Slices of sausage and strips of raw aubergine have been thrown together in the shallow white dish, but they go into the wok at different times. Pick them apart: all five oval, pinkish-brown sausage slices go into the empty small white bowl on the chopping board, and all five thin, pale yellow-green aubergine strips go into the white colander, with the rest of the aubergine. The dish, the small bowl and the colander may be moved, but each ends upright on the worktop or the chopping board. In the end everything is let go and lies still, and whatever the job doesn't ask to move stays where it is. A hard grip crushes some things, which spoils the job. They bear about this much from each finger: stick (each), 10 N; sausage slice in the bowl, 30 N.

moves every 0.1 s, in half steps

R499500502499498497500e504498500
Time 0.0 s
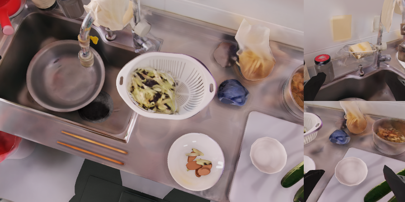C574 R597670241495558581600502504082e548671145 L393665339573526563565500424083e380672231

R498498510498494495500e513494499
R495494522496488490500e530486500
R493492532492482484500e545478501
R487490540490476478500e558470502
R482490549489470474500e567460506
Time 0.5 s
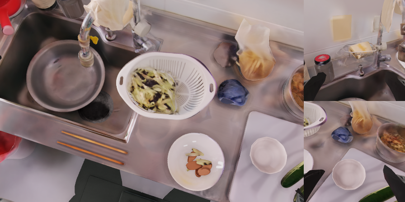C574 R595667248492564577598489519082e557666146 L393665339573526563565500424083e380672231

R474494556487464469500e575452512
R466496561485458468500e583444520
R458500565484454465500e585436529
R451504564485452463500e584428537
R441512564483450463500e582422547
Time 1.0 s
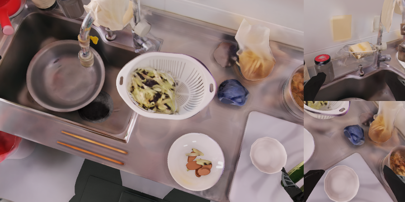C574 R585667264486576564575466556082e578651153 L393665339573526563565500424083e380672231

R431520560482446464500e579416559
R423528554482442464500e573414570
R419536544482442466500e564412581
R414542535480440465500e553410590
R414550525479440467500e541412598
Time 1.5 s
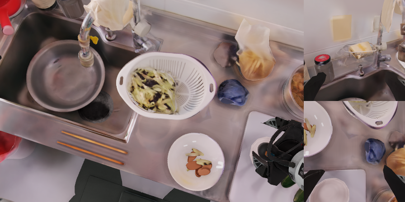C574 R565674276485589543524461589082e594628172 L393665339573526563565500424083e380672231

R413556511480440470500e529418601
R415560501480440474500e516424602
R424560490480442474500e505426602
R434558481480446476500e494434602
R438560472480450481500e488444597
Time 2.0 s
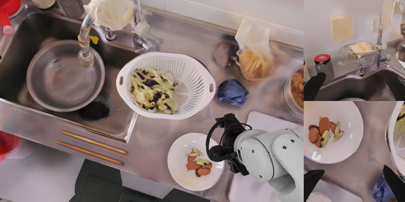C574 R546689275490597520469478593082e597610198 L393665339573526563565500424083e380672231

R447558467481454483500e480452589
R457552463481458483500e476458583
R465544464482462486500e474466573
R473538467485468489500e474474561
R481532473489476491500e478480547
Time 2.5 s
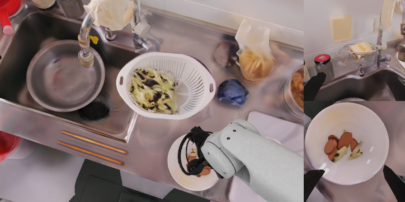C574 R536700267498600503439496579082e591601216 L393665339573526563565500424083e380672231

R488522478492482494500e483486534
R493512486494490498500e490492520
R498506495e496496509
hold
hold
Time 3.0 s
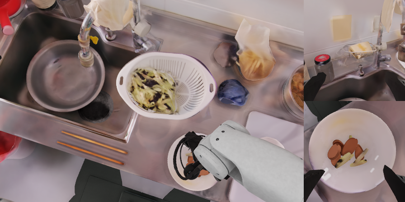C574 R535702265500600500434500575082e589599221 L393665339573526563565500424083e380672231

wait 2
R495506502499508502500e498500506
R485524509499530508500e495504517
R484548517497556512500e491512531
R501566524495572507500e487518540
R527572524495574496500e487520542
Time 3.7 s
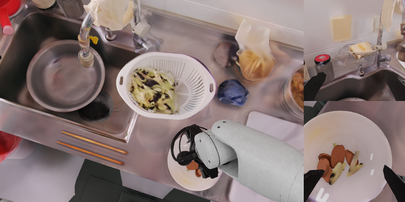C574 R533712269494600501472498596082e587601226 L393665339573526563565500424083e380672231

R543564516496562488500e487520536
R537542505496538488500e493514523
R518518499499514493500e496506509
R503506499
hold
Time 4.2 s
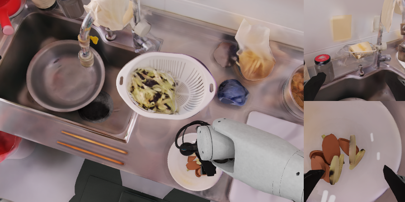C574 R539719271500600500495500600082e586603231 L393665339573526563565500424083e380672231

hold
hold
hold
R494504498500500500460
R490506498500500500460
R486508498499500502460
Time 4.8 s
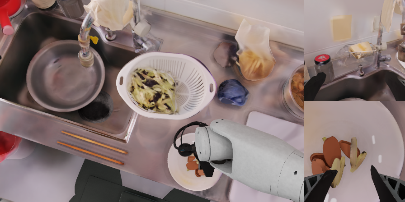C574 R537720270500600500495500600043e585604232 L393665339573526563565500424083e380672231

R485510500499500502471
R487510501500500500483
R489510500500500500494
R489512500
R491514501
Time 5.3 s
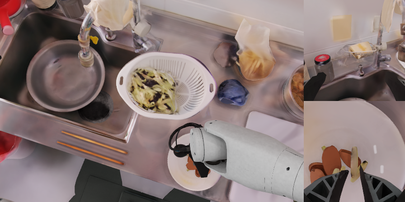C574 R534723270500600500495500600021e584606234 L393665339573526563565500424083e380672231

R491514501e486498518
R494514500e486494518
R502520501
R503526503
R502532501
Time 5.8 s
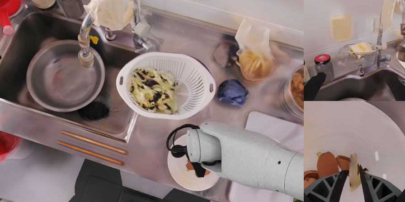C574 R533728270500600500495500600021e582608238 L393665339573526563565500424083e380672231

R501522498
R501512498e488494512
R502506501e486488514
R505502504501500498488
R503500503501500498488
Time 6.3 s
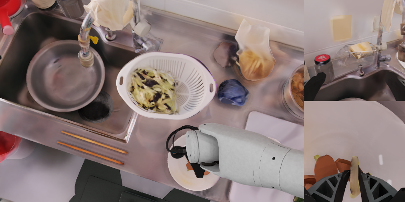C574 R533731270500600499495501600013e580608240 L393665339573526563565500424083e380672231

R501500503501500498493
hold
hold
hold
R500488500
R500476500
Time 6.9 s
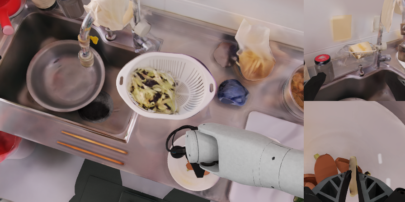C574 R533730270500600500495500600010e580606240 L393665339573526563565500424083e380672231

R499440508
R499412517
R498400536
R496402542
R496406550
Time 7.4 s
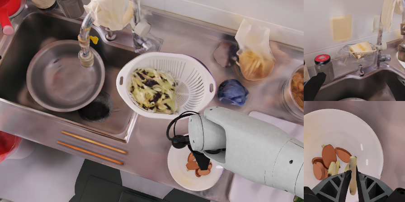C574 R533709275500600499495501600010e579594234 L393665339573526563565500424083e380672231

R494408556
R497446538
R499480517
hold
hold
R498500504499498502500e500500500
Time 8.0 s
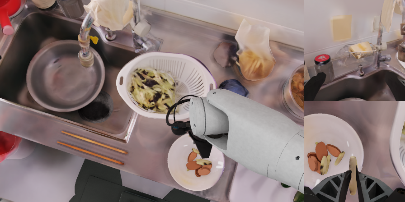C574 R532699282500600500495500600010e576589234 L393665339573526563565500424083e380672231

R499502519501492503500e494500508
R497506542503486503500e485502520
R495508559503480503500e478504532
R494510571503472503500e470508540
R494510578503468503500e464510544
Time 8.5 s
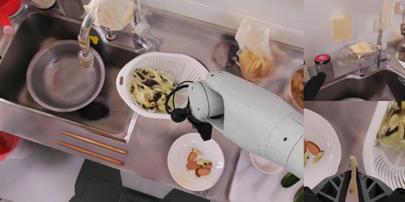C574 R530701295496600502475497597010e571590240 L393665339573526563565500424083e380672231

R495510580504464502500e458514548
R495508580503460499500e456516549
R495508574501458498500e454520548
R497506568500460496500e454522543
R499504558499462493500e455522540
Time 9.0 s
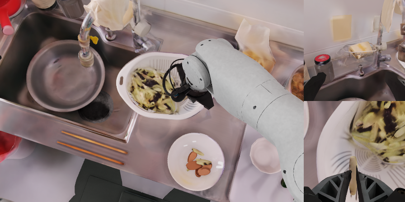C574 R528702314496600502441496581010e560594251 L393665339573526563565500424083e380672231

R498502551499464493500e457522534
R500502541498470495500e465520527
R501502529498478495500e474516520
R502502516498488495500e485510511
R502502505e493504506
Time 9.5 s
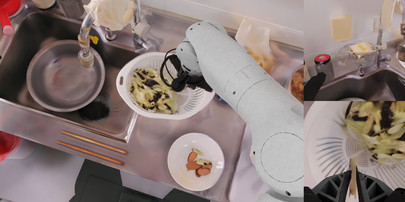C574 R527702321500600500426500567010e553598257 L393665339573526563565500424083e380672231

hold
hold
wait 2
R501504503502498501500e500500500
R505510515507494499500e497504503
R510518528510486496500e493508506
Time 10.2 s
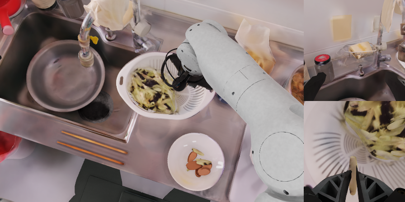C574 R528703324501600503423498564010e553599257 L393665339573526563565500424083e380672231

R511528537513478495500e489512511
R510534543515472495500e486514512
R508538542515466495500e484516513
R505542539515462495500e481518514
R503544529510458496500e479520513
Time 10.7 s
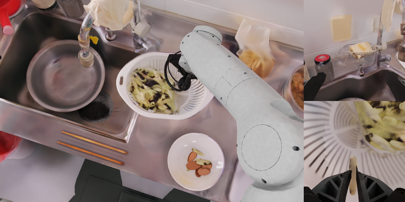C574 R530712335501598518407494537010e548603260 L393665339573526563565500424083e380672231

R498546514504454495500e479522515
R497548501500454496500e477524514
R495548487493454495500e477524514
R499546476489456495500e478524512
R501542468484462496500e478522510
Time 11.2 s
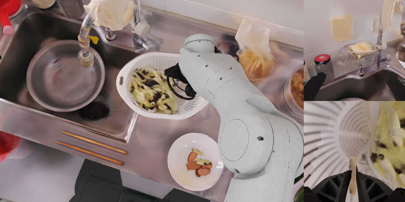C574 R528723333497599513400498496010e543608263 L393665339573526563565500424083e380672231

R507538462483466495500e481520509
R507532462484472496500e482518507
R512526466485478494500e487514505
R510518472489484495500e490512504
R504510484494492500500e493506501
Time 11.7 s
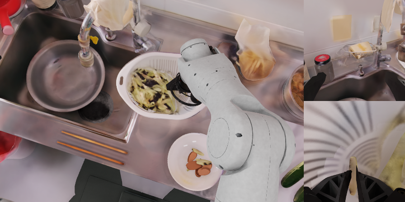C574 R530729325499600501403500475010e539611265 L393665339573526563565500424083e380672231

R503504493e497502501
hold
hold
hold
hold
R500500500498500499510
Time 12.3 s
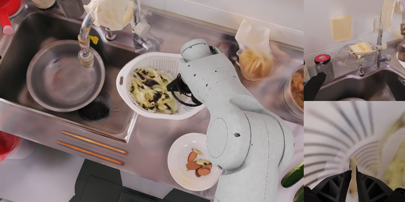C574 R530730324500600500403500475011e539612265 L393665339573526563565500424083e380672231

R500500500500500500510
R499500502500500500507
hold
hold
hold
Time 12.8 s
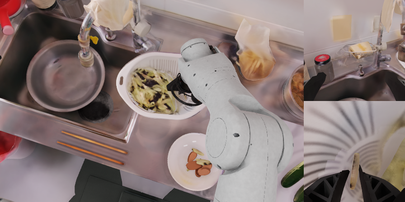C574 R530730324500600500403500475019e539611265 L393665339573526563565500424083e380672231

R499486497
R498470499
R501436487502488501500
R503410473502476501500
R506404455502472501500e494390458
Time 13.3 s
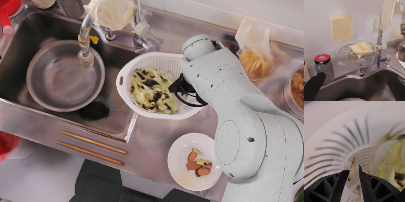C574 R531717320499600500407499464019e540599261 L393665339573526563565500424083e380672231

R503412441502472501500e490392452
R513422423500472496500
R509426421501472498500
R504430417500472500500
R505432415499472502500
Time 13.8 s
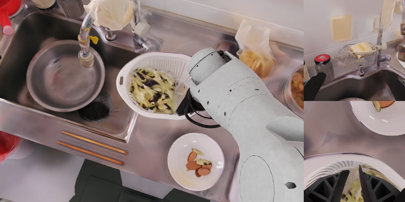C574 R533699300501600499419500441019e540577247 L393665339573526563565500424083e380672231

R501458451501484503500
R499484487
hold
hold
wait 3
R508516490500494496500e500504504
